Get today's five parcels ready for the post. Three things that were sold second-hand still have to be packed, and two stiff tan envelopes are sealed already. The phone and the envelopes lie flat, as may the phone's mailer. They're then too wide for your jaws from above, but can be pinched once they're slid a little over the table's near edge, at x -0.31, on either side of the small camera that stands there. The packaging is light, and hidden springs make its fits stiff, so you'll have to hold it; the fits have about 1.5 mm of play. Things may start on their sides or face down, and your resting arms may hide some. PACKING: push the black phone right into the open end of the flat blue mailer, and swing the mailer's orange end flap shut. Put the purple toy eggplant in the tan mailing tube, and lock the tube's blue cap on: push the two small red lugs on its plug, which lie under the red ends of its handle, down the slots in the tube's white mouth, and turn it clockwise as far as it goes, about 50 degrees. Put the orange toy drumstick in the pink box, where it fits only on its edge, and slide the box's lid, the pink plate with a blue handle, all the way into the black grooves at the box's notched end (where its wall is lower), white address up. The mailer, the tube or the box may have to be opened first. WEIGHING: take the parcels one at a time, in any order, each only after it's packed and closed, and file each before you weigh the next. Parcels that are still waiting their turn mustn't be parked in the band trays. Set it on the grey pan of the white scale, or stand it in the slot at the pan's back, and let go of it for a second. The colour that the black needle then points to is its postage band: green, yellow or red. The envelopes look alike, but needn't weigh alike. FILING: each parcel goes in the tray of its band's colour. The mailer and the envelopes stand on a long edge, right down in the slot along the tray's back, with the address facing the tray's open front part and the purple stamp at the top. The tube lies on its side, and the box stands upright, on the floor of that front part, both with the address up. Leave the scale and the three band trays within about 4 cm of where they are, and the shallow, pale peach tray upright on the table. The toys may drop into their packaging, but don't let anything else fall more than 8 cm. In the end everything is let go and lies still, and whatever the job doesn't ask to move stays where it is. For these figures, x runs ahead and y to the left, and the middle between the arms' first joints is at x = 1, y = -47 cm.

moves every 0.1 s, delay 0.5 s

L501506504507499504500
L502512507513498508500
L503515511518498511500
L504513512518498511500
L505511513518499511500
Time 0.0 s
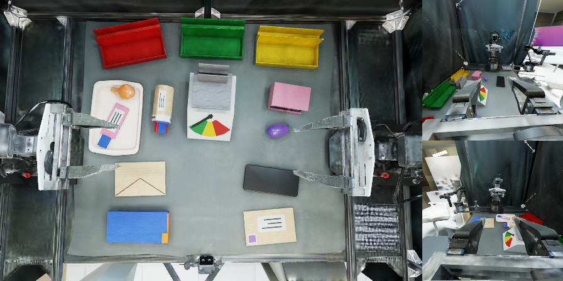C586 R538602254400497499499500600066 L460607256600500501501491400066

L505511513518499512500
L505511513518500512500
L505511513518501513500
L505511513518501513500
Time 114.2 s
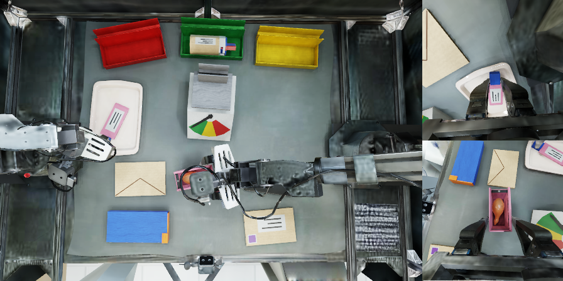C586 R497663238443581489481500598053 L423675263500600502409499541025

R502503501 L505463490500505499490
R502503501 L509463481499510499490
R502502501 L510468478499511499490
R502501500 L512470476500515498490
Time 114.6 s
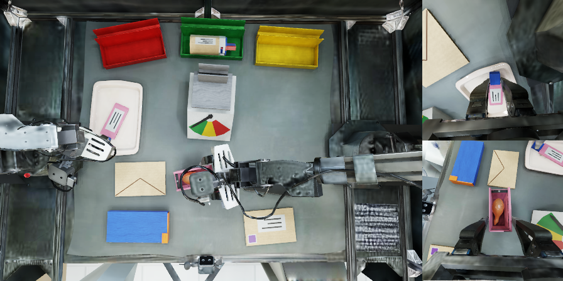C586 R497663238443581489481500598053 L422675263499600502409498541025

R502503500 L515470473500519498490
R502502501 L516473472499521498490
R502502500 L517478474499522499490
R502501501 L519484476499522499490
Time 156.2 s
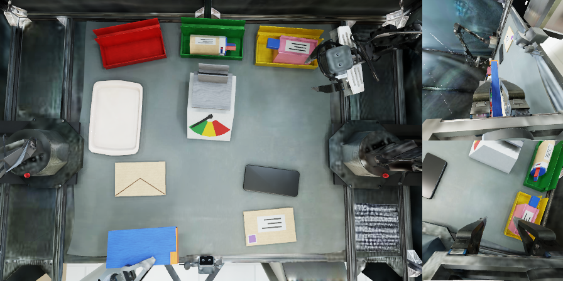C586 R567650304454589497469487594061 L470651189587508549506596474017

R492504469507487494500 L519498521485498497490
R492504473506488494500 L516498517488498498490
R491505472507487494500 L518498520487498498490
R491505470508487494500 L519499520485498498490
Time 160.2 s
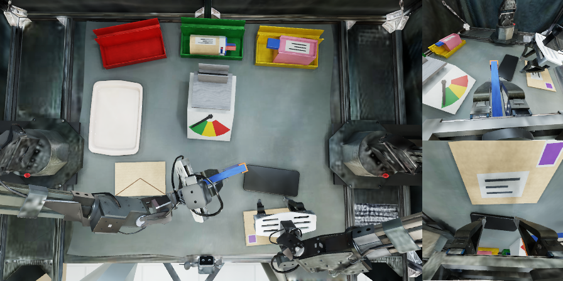C586 R547672219500596528400501493065 L513652240584544531535500406017

hold
hold
hold
hold
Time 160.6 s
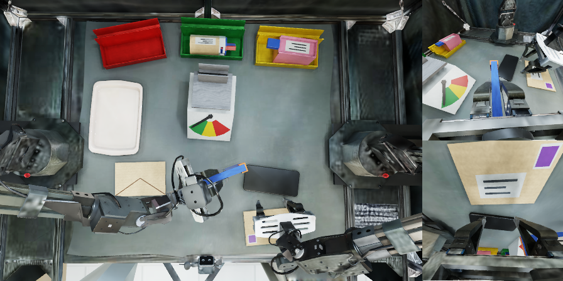C586 R546671219498596528400500492065 L513652240584544531535500406017

hold
R499505498 L500507501
R499511497499500500500 L500513501
R499515496 L499517500
R499516496 L499515501
R501514498 L498515501
R501510500 L497513501
R501508501 L496510502
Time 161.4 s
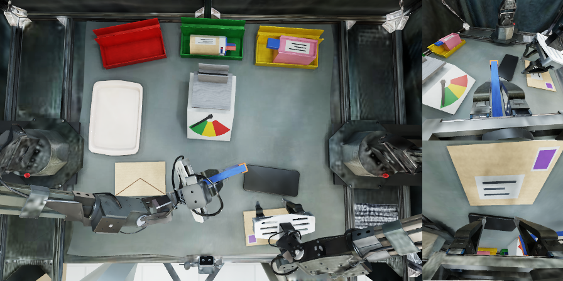C586 R546672218497596528400500491065 L513653240585544531535500406017

R502508501 L496506502
R502506502 L496504502
R502506501 L496504502
R503506502 L496503502501500501530
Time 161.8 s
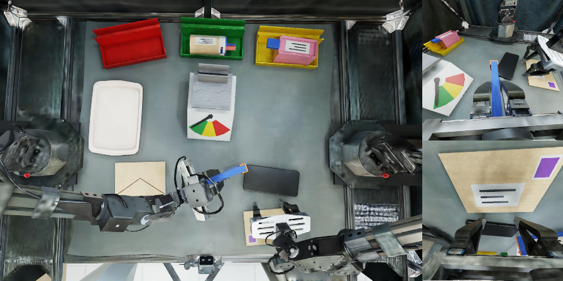C586 R545676216497596527400499491065 L514657240585543531534499406017

R502506501 L496504502500500501530
R503506502 L497503501500500501524
R503506502 L499501502500500501506
R502506501
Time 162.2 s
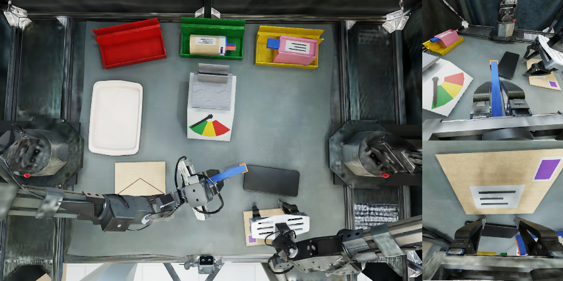C586 R545677216497596527400499491066 L514658240585543531534499406017

R503507502
R502506501
R503507502 L497484499
R503506502 L494469499
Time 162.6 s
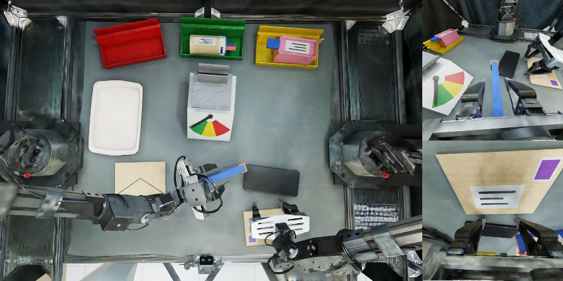C586 R545677216497596527400499491066 L513659240585543531534500406046

R503506502 L495470497
R503506501 L493469493501503501500
R503506501 L490468489503508505500
R502506502 L489466485505512508500
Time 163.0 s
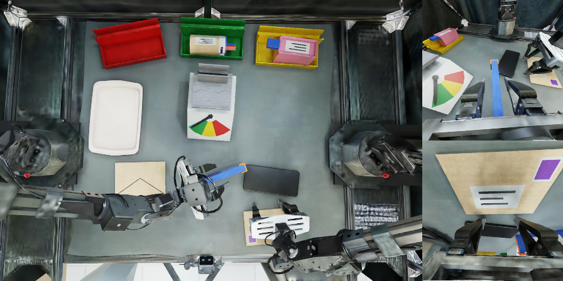C586 R545677216496596527400499491066 L513660240584544531534500406046

R503507501 L488471485505514510500
R503506502 L488476485505514510505
R503506501 L490477485504514510505
R503506502 L490480486504514510500
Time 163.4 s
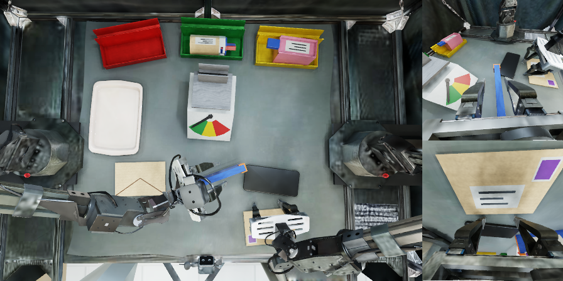C586 R545677216496596527400499491066 L510651241583546531533504406046

R502506502 L490481487504514510500
R503506502 L491483489504514510500
R503506502 L490485491504513510500
R503506502 L490488493503512510505
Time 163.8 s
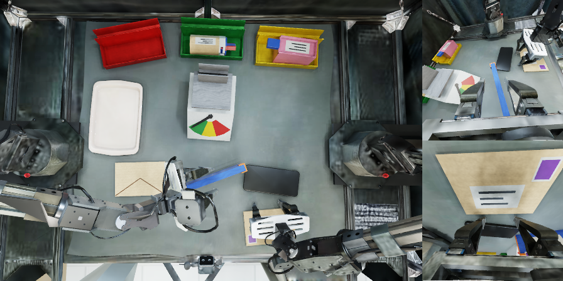C586 R545677216496596527400499491066 L505644237580556522514519403049

R502506502 L489489494504512510505
R502506501 L489490494504513510505
R503506502 L488492495504513510500
R503506502 L488494496504513510500
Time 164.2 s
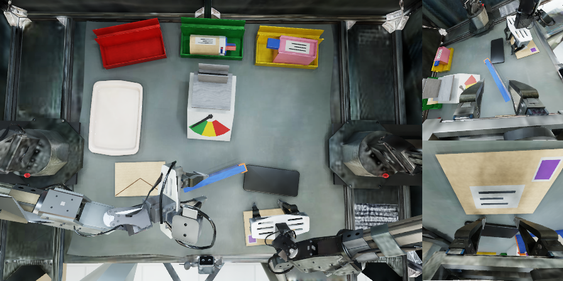C586 R545677216496596527400499491066 L499641233573568513490530405051

R503506501 L487496497505513510500
R502506501 L487498498505513510500
R503506502 L487499499506513510500
R503506502 L486502501506513510505
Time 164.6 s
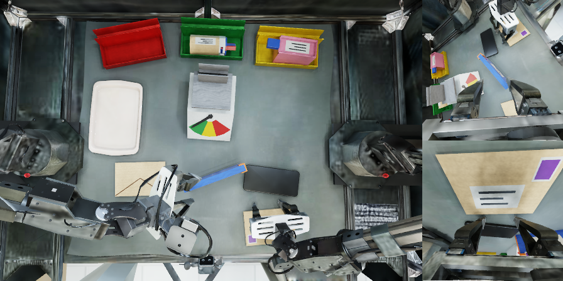C586 R545677216496596527400499491066 L493641232562578508467535412057

R502506502 L486503501506513510505
R503506502 L485505503506513510500
R503506502 L484508505506513510500
R503506502 L482511507506513511500
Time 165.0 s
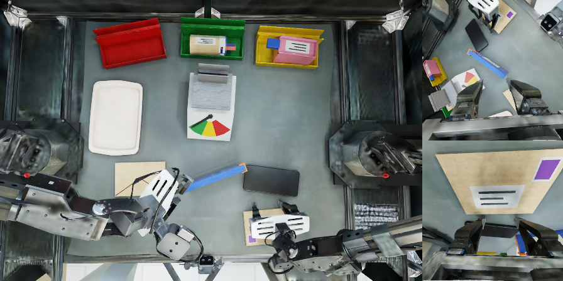C586 R545677216496596527400499491066 L486643232549587505445536424057

R503506502 L480514508507513512500
R502506502 L479515511507513512505
R503506502 L478518511507513512505
R503506502 L477520513507513513500
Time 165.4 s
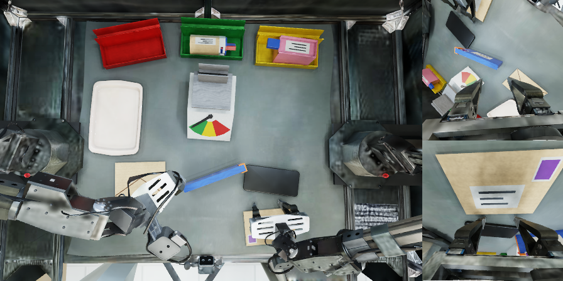C586 R545677216496596527400499491066 L480646233537593506427533440062

R502506502 L476522514508513513500
R502506502 L476524517508514513500
R503506501 L475524518508514513500
R503506502 L476523519508512512500
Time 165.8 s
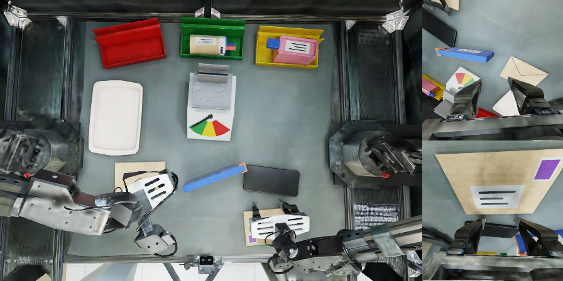C586 R545677216496596527400499491066 L472650236524597510413526458065

R503506502 L479520517507510511500
R503506501 L483518514505508509500
R503506502 L489512510503505506500
R503506502 L493513506502503504500
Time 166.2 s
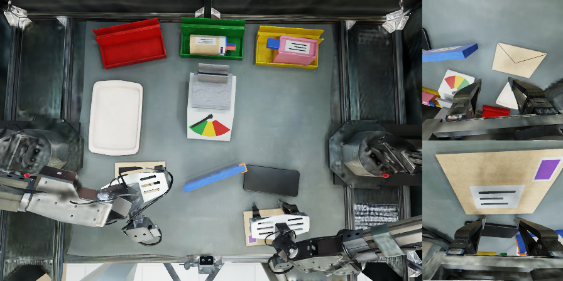C586 R545677216496596527400499491066 L463657242511598516404515478066

R503506501 L495514505502502503500
R502506502 L496514504502502503500
R502506502 L496513504501502503500
R503506502 L496512503501502503500
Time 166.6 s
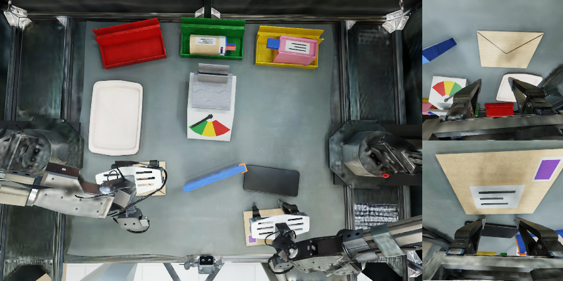C586 R545677216496596527400499491066 L456662247503597523400505492066

R503506502 L497511503
R502506502 L496512503501501502500
R503506502 L497511502
R503506502 L498508501
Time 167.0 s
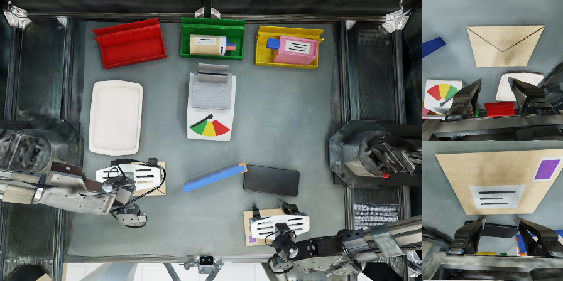C586 R545677216496596527400499491066 L454666249500597526400502495066

R503506501 L499505500
R503506502 L500504500
R503506502 L500504500
R503506502 L500504500
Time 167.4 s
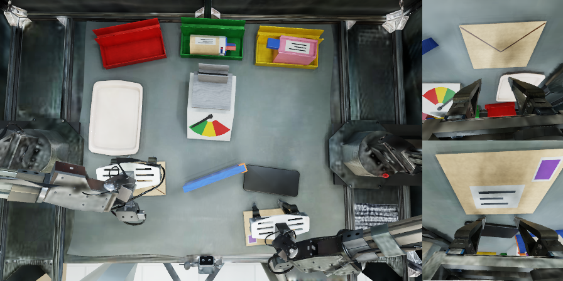C586 R545677216496596527400499491066 L453668250499596527400500497066

R502506502 L500503500
R503506501 L499503500
R503506501
R503506502
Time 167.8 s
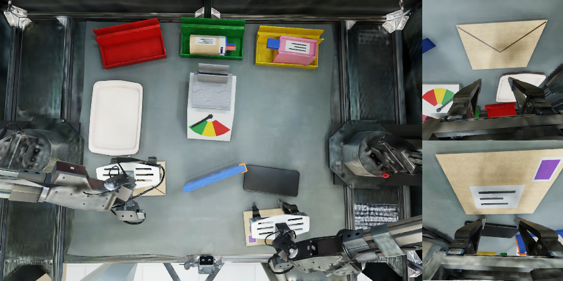C586 R545677216496596527400499491066 L453669250499596527400500498066

R502506502
R502506501
R503506502
R502506502
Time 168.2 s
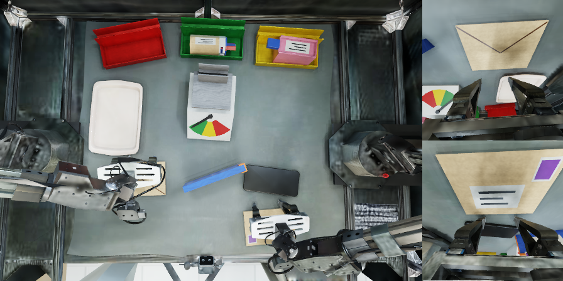C586 R545677216497596527400499491066 L453670250499596527400499497066

R503501501
R502496501
R503497497
R503497493
R502498490
R503500488
R505501483499506499500
R507500476500509499500
R506500473500509499500
R505500472500506500500
R503500481500503500500
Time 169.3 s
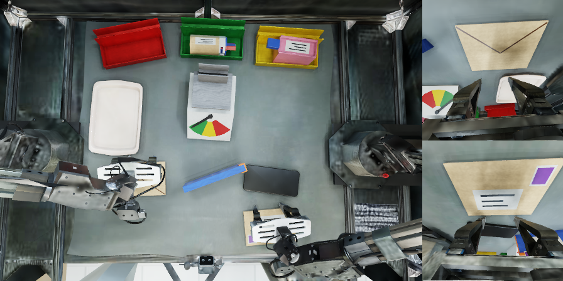C586 R545676213497596527400499491066 L453670250498596527400499497066

R502500484
R501500484
R500501485
R501500488
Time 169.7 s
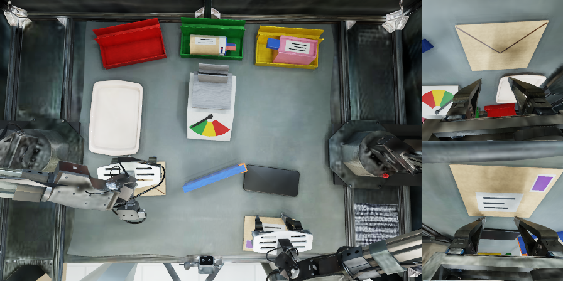C586 R547676205499596527400499500066 L453670250498596527400499497066

R501500490
R501501491500500499500
R500501491
R501501491500499499500
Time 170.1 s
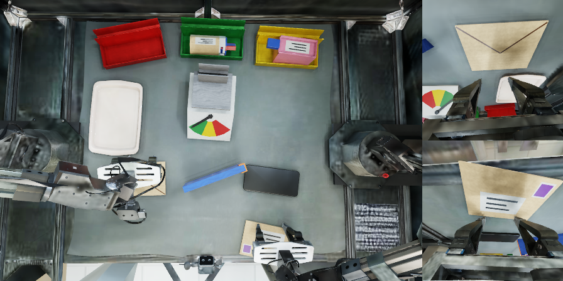C586 R547676199499596527400499501066 L453670250498596527400499497066

R501500491
R501501492500498500500
R502501495
R501500497
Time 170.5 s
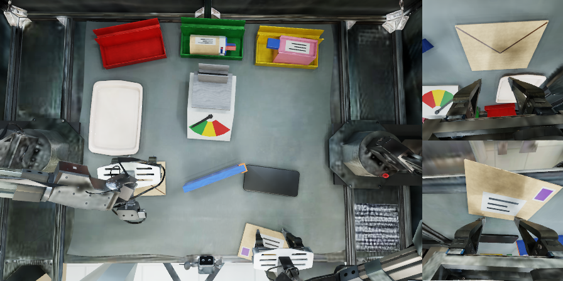C586 R547676196500596527400499501066 L453670250498596527400499497066

R501500498
hold
hold
hold
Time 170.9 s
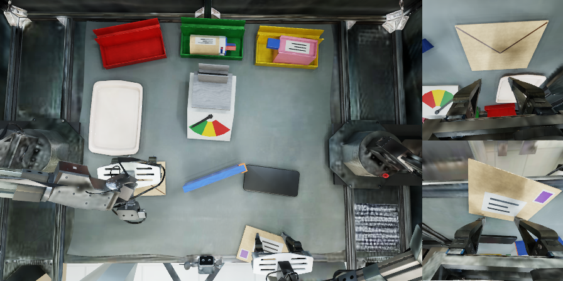C586 R547676193499596527400499500066 L453670250498596527400499497066

R502501500
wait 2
R501497501500501499500
R501494504
R500495508500508499500
R497496512500515500500
R496496516500520500500
R493497519500522500500
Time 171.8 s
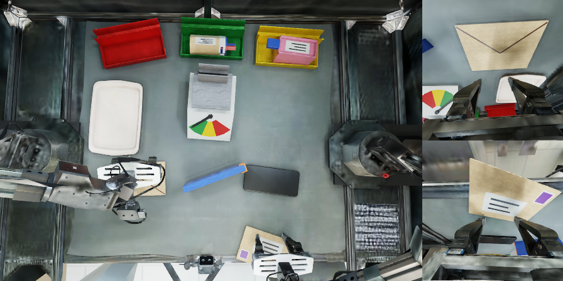C586 R547676193499596527400499500066 L453670250498596527400499497066

R493498515500518500500
R495502512500514500500
R496505507500508500500
R496508504500504500500
